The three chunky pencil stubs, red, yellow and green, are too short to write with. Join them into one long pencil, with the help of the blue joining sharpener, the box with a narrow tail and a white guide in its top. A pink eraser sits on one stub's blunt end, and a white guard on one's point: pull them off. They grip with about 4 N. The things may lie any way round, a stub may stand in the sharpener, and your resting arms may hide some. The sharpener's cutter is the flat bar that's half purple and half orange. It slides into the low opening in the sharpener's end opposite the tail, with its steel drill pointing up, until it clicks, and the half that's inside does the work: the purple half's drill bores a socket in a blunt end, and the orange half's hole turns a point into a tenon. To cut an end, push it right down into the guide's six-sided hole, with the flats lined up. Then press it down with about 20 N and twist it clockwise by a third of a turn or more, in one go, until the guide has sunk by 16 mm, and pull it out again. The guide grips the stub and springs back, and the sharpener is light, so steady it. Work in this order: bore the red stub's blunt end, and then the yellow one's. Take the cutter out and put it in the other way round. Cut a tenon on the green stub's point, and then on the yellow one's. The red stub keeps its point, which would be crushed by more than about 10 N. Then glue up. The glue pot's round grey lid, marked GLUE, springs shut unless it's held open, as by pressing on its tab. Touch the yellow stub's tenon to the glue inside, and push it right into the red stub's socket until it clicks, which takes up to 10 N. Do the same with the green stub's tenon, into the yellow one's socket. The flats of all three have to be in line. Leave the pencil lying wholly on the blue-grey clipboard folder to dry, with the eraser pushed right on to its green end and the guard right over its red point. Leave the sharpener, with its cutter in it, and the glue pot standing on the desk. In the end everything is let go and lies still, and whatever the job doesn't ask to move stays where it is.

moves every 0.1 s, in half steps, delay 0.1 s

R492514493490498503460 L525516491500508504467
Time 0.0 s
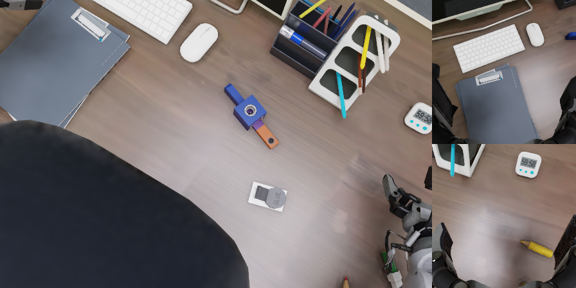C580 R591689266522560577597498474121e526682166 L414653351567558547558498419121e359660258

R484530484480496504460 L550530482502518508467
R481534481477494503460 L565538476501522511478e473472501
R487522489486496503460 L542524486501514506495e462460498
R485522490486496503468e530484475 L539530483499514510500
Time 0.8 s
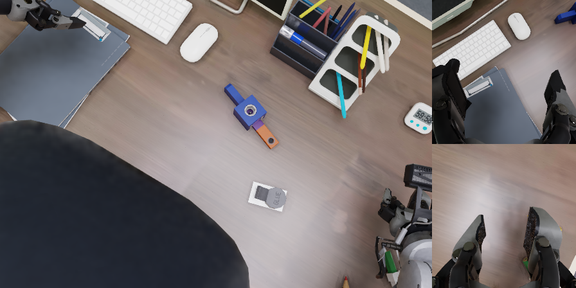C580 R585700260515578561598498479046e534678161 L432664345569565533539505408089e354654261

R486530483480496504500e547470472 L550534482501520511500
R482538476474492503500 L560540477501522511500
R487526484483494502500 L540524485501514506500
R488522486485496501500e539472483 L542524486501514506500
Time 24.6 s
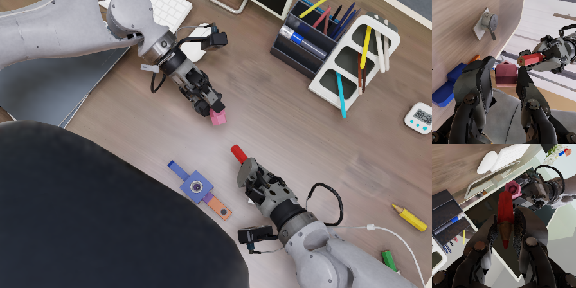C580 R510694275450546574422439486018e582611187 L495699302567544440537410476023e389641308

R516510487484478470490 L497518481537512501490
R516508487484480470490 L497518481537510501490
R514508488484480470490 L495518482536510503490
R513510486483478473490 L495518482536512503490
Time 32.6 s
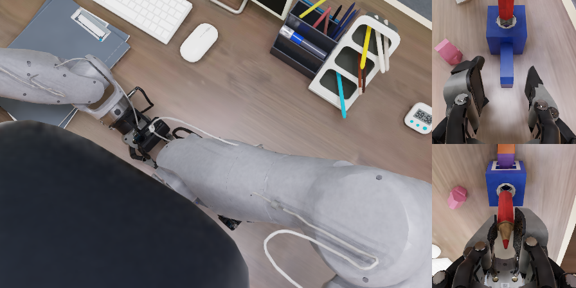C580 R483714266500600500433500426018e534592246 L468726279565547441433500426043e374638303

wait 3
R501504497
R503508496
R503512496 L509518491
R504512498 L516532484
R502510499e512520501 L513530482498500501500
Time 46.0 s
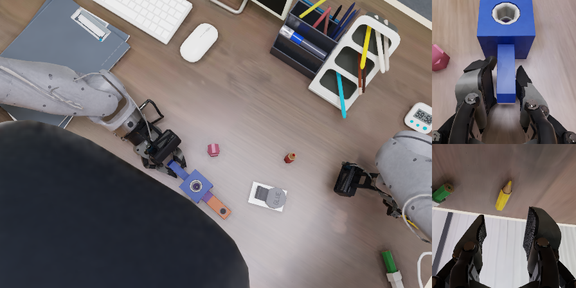C580 R595720255532592480542505590045e569599221 L473736275565548441433500426020e381645303

R534512484501524493500
R520518491500512496500
R515522494501508497500
R511524494501508497500
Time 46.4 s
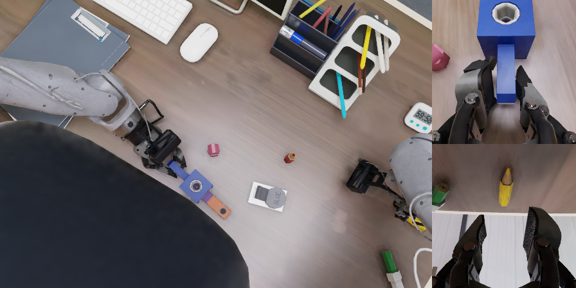C580 R602723252533591476555502583045e570603221 L473736275565548441433500426020e381645303

R510520497501508497500
R508516498
R507514501501504497500
R507512501
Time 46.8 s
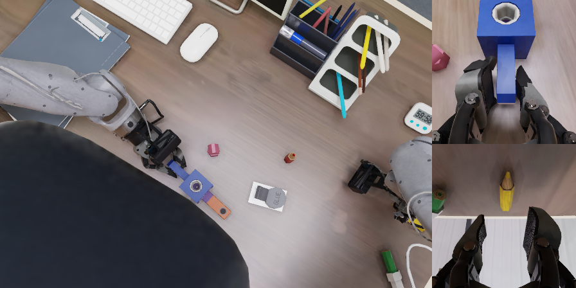C580 R603727251533591474559501581045e570606221 L473736275565548441433500426020e381645303

R504512500502504499500e504518495
R505512502502504499500e504518495
R503508501
R501504502
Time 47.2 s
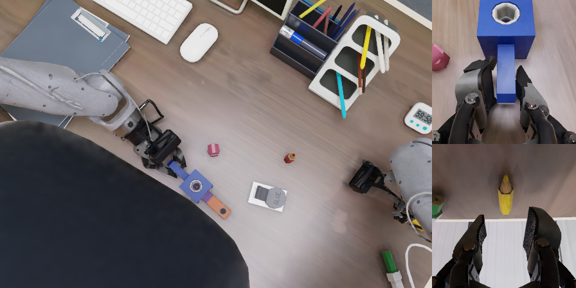C580 R604729251534590474561500579045e570609221 L473736275565548441433500426020e381645303

R500500504
R500500504
R500500504
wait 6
R509522495
R517542489500502500500
R518556479
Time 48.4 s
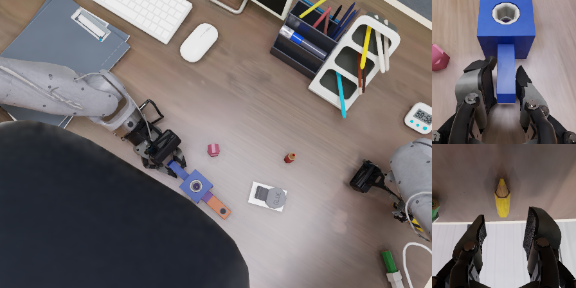C580 R606731251534591474561499579045e570611221 L473736275565548441433500426020e381645303

R518556479
R510536485498502501460
R504514491497502499460
R502500499500500500467
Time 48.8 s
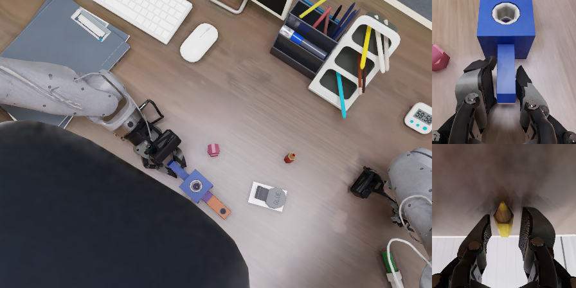C580 R608740248533591473563500578027e569619222 L473736275565548441433500426020e381645303

R499500498500500500480
R499500498500500500480
R499500498500500500480
R499498498
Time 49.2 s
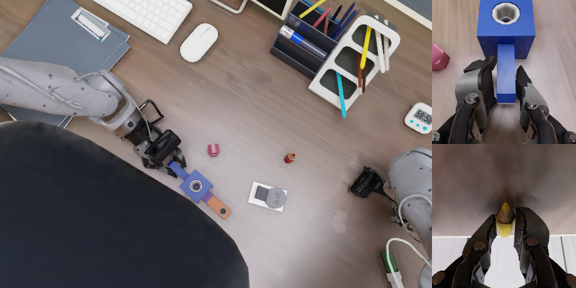C580 R608740248534590474562500578020e569619222 L473736275565548441433500426020e381645303

R497496499
R481464503511502512490
R465434507521504523490
R464432513528506526490e545432414
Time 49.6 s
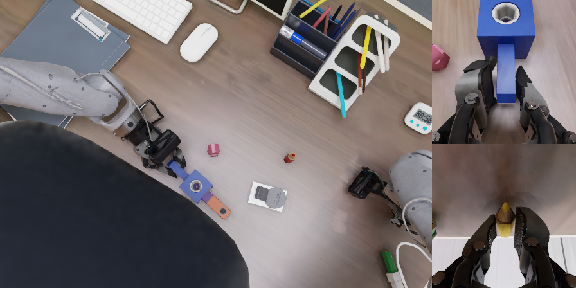C580 R605736248528593477562500578020e571615219 L473736275565548441433500426020e381645303

R460452515529506528490e538458411
R455476509530506529490
R456484508530506529490
R456490508527506529490
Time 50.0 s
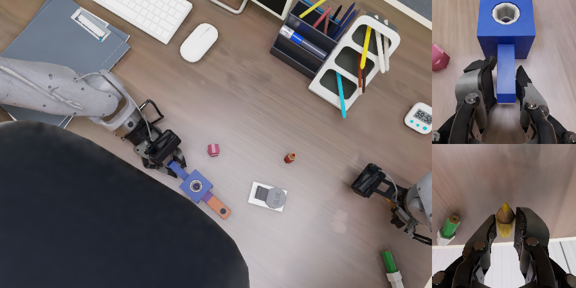C580 R596729251509600496565497576020e578606204 L473736275565548441433500426020e381645303

R458492507527506529490
R456494508527506529490
R458494507527506529490
R456494508527506529490
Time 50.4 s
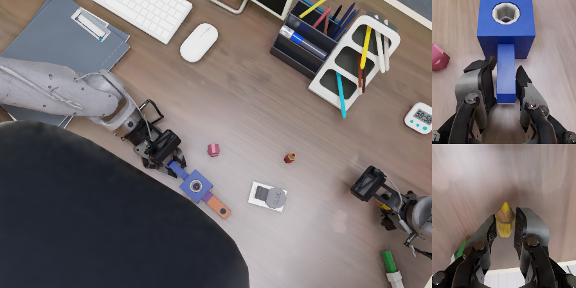C580 R588727254489598516568496573020e581607192 L473736275565548441433500426020e381645303

R455496506527506529490e507526442
R454496504526506527490e504530445
R454496504527506529490
R454496504527506529490
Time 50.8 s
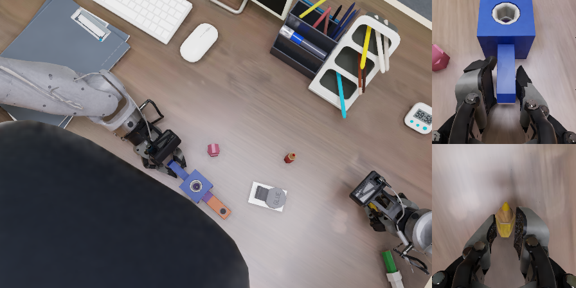C580 R578726257471589535571495570020e582612182 L473736275565548441433500426020e381645303

R459498504524506528490
R459498504524504528490
R459498504526504527490
R458500502526506527490
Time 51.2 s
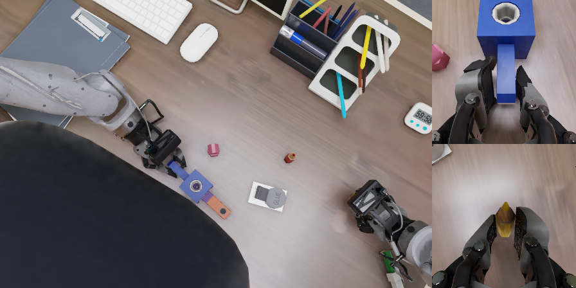C580 R569724259456573552574496567020e582616178 L473736275565548441433500426020e381645303

R458502502524506528490
R474504498514502517490
R477508499510502515490e497528499
R476502506516502516490e496532500
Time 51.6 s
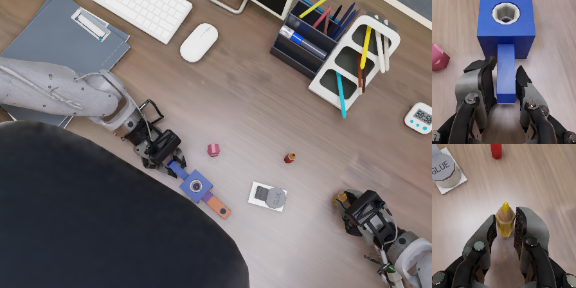C580 R563724260447557564576498565020e581622178 L473736275565548441433500426020e381645303

R473506501516502516490
R483508498507502510490
R490510499
R496510502502500504490
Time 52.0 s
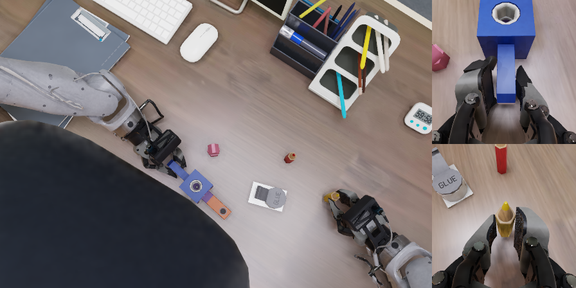C580 R559724260444547568577499564020e581627179 L473736275565548441433500426020e381645303

R496514502
R496516500502500504490
R494514501
R496514500
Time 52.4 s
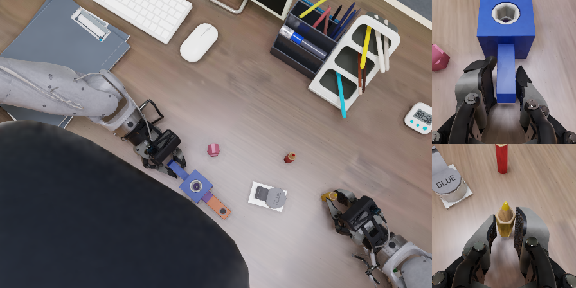C580 R558727261443544569577500564020e580629181 L473736275565548441433500426020e381645303

R498508501
hold
hold
hold
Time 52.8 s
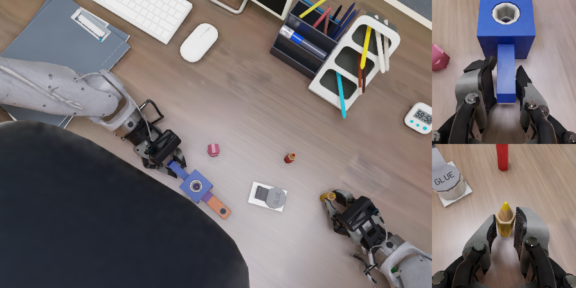C580 R558728261443544569577500564020e580631182 L473736275565548441433500426020e381645303

hold
R498502501
R500504500
R500504500503500501526
R500502500503502501526
R499502498500500500522
R499500498498500501506
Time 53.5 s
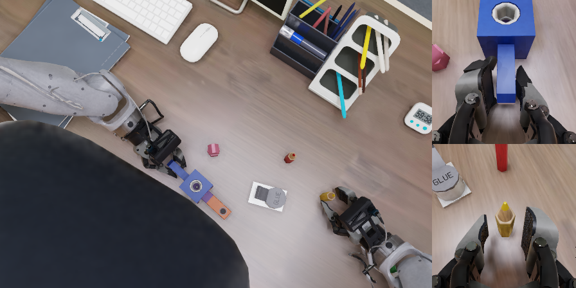C580 R558729261443543570577500563042e580631183 L473736275565548441433500426020e381645303

hold
hold
hold
R504482498487500489500
R506466494474500478500
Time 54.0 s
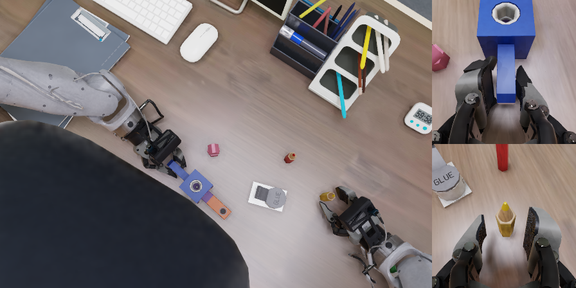C580 R557729260443546568577501563045e580630182 L473736275565548441433500426020e381645303

R507450501475498475500
R505456502478496476500
R502466504477496474500
R500472504475494475500
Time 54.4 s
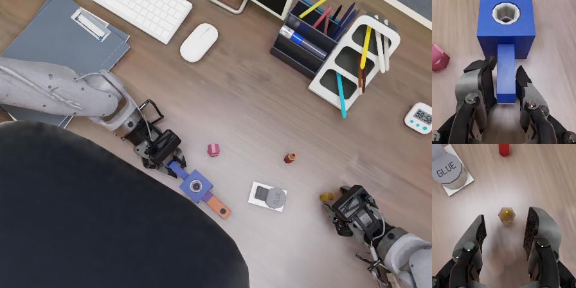C580 R559724259453568556576499565045e581619174 L473736275565548441433500426020e381645303

R496474505475492475500
R498480505476492472500e501484506
R494482506476492472500e502488517
R493482508475492475500
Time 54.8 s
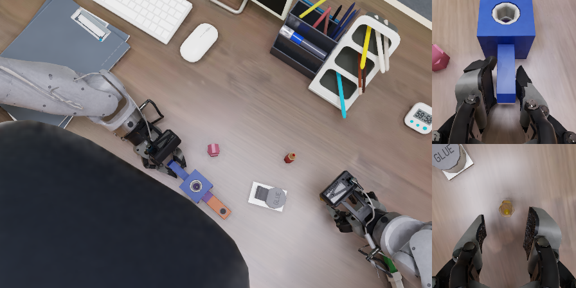C580 R559721258466586538573498568045e582614175 L473736275565548441433500426020e381645303

R493484508475490475500
R497484511477490474500
R496486509476490472500
R495486507474488473500
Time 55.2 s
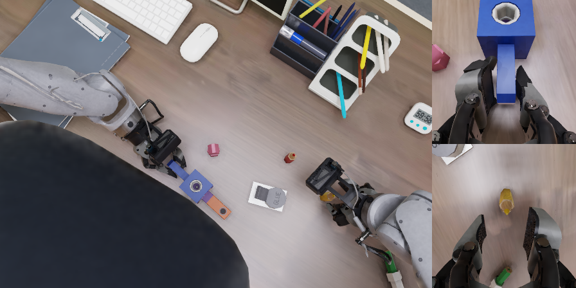C580 R559718258482596520570499572045e582610184 L473736275565548441433500426020e381645303

R493486508474488473500
R496488509474490473500e486490576
R496492509488446482500e492500543
R495500507497404495500
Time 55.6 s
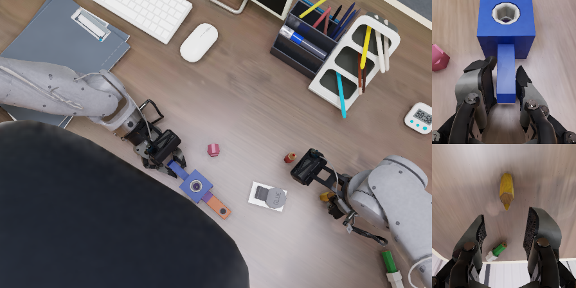C580 R559716259499600501559500581045e580607197 L473736275565548441433500426020e381645303

R499504498499394498500
R501502497499394498500
R497502495498394501500
R498502496498390501500
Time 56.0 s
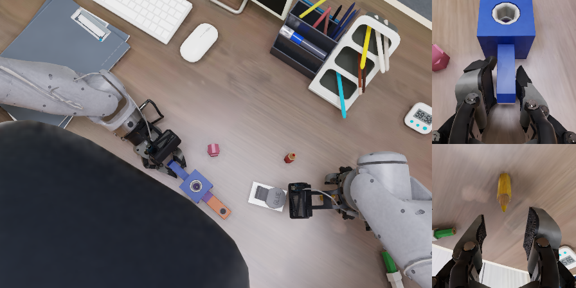C580 R559716260501600501490499599045e580607198 L473736275565548441433500426020e381645303

R499502494497378499500
R505500488495364496500e471418556
R509498484494352494500e464412563
R514496476493350490500e462420559
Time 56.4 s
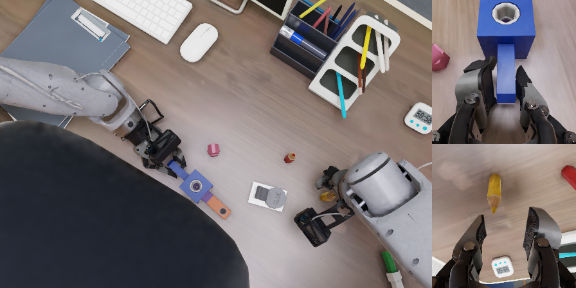C580 R558716262497600505431495572045e578602202 L473736275565548441433500426020e381645303

R517496477493358490500e465438549
R512498484493378492500
R508500493498436496500
R505500497499484498500
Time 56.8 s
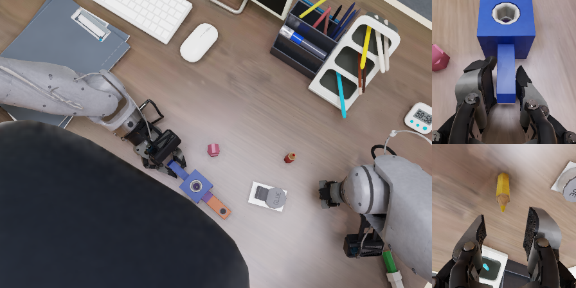C580 R559716260499600501400499490045e572591211 L473736275565548441433500426020e381645303

hold
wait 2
R502516499
R502534499500498500500
R500546496
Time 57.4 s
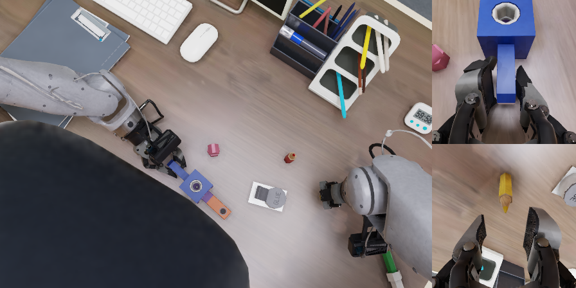C580 R560717260500600502401500487045e571591212 L473736275565548441433500426020e381645303

R499546494
R500546496
R498546496
R498530496500498500460
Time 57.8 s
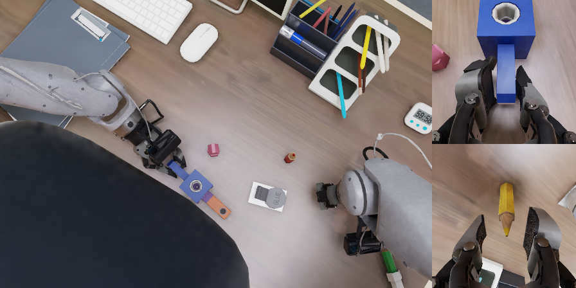C580 R560726260499600501401500486045e572597215 L473736275565548441433500426020e381645303

R496512497500498500460
R500502500500500500466
R500500500500500500482
R499500498500500500482
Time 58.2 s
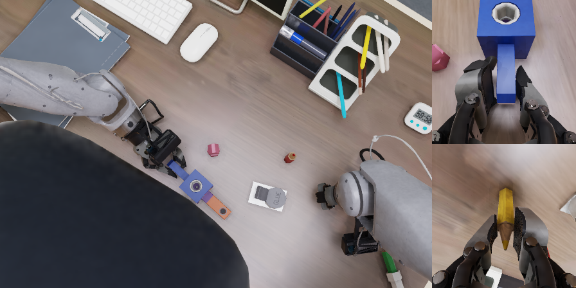C580 R560728260499600502401500485018e571599216 L473736275565548441433500426020e381645303

R499502498498500501482
R499498498
R500496500
R498454501
R498412501e495432471
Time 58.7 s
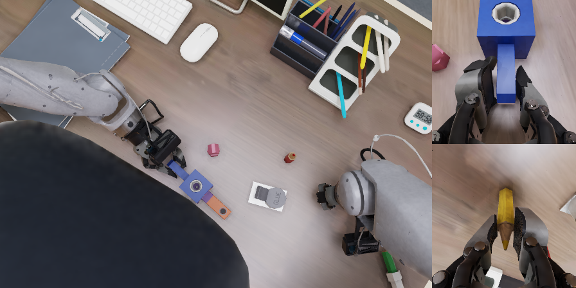C580 R560727259499600500401499486018e571597216 L473736275565548441433500426020e381645303

R488394507504496498490e489420467
R474398507504492498490
R448436505500486500490
R433470511503482501490
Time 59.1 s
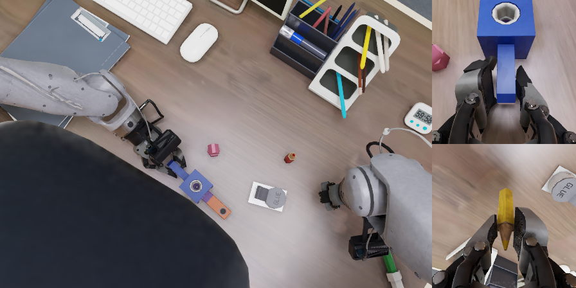C580 R556709260500600501402500482018e569585211 L473736275565548441433500426020e381645303

R429490504500482500490
R428496505500482500490
R424500507500480500490
R425504504498480501490
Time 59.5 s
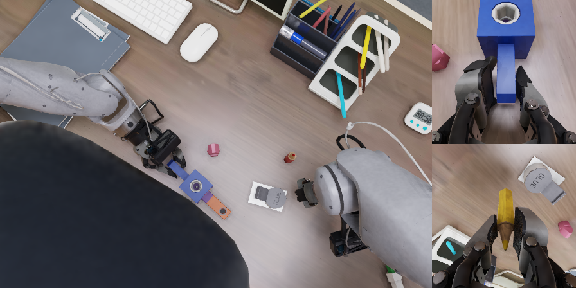C580 R543706262500600501404500471018e566582215 L473736275565548441433500426020e381645303

R424506503498480501490
R422504503500480500490
R424504503500482500490
R424504503498482501490
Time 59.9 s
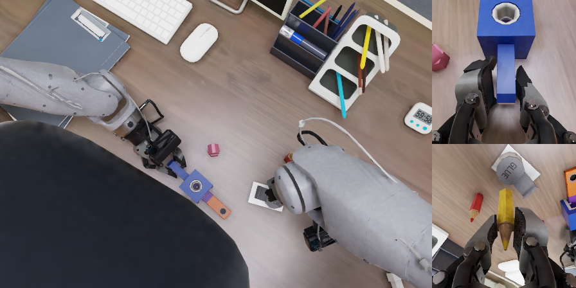C580 R528707263500600501409500459018e561583223 L473736275565548441433500426020e381645303

R422504503498480501490
R425504504500480500490
R426504502500480500490
R423506501498480501490
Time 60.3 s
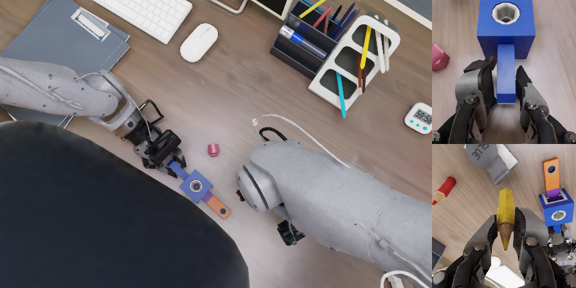C580 R514708264500600501415500448018e554584230 L473736275565548441433500426020e381645303

R424504503498482501490
R426504506500482500490
R428504505500482500490
R433504502500482500490
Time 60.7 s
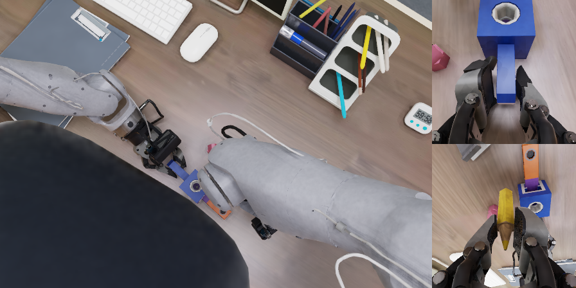C580 R500708265500600501422500438018e547586237 L473736275565548441433500426020e381645303

R453502501500488500490
R462506502500492500490
R467508502500492500490
R466508500498492501490
